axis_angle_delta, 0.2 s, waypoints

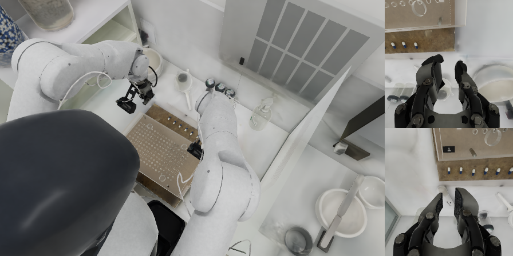R 466 -39 136, 0 0 -100, 0 100 0, 18. L 455 285 139, 0 -1 -100, 0 100 -1, 19. Camera 143 -190 999, 33 24 -91, 59 -81 0

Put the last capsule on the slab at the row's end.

done
